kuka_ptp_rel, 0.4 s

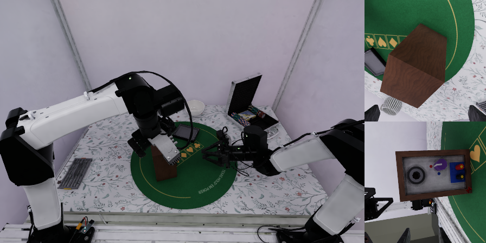R joints 34 96 33 47 -48 77, 251 -76 138, 10 98 -19, -1 -19 -98, 31. L joints -60 108 115 -88 -13 78, 220 98 225, 27 -1 -96, -66 72 -20, 94. Camera -167 -1 655, 76 2 -65, 2 -100 0

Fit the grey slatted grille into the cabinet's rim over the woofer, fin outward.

R: PTP_REL {A1 10.71, A2 -11.84, A3 3.39, A4 -21.63, A5 22.11, A6 -5.84}
R: GRIP(30.2)
L: PTP_REL {A1 4.20, A2 -4.52, A3 -4.53, A4 -0.12, A5 2.04, A6 -11.51}
L: GRIP(94.6)
